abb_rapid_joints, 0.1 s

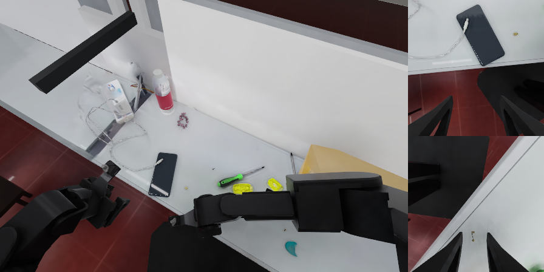R joints -27 15 95 -91 -25 10 75, 273 14 17, 0 1 -100, 99 14 0, 30. L joints -29 -31 3 120 27 -22 -63, 321 256 145, 35 -24 -90, -57 -82 -1, 61. Torso joints 30. Base. Camera 217 26 654, 49 -1 -87, -1 -100 1
T_ROB_R: MoveAbsJ [-27.3,15.0,94.9,-91.3,-24.5,9.7,75.0], vmax, fine, tool0;
T_ROB_R: g_MoveTo 30.3;
T_ROB_L: MoveAbsJ [-29.4,-30.9,3.2,120.2,27.4,-22.4,-63.2], vmax, fine, tool0;
T_ROB_L: g_MoveTo 60.6;
Set_torso [29.9];
Set_base [0.0,0.0,0.0];

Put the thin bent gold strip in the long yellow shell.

T_ROB_R: MoveAbsJ [-27.7,14.9,96.1,-90.6,-24.6,9.3,74.0], vmax, fine, tool0;
T_ROB_R: g_MoveTo 29.9;
T_ROB_L: g_MoveTo 60.3;
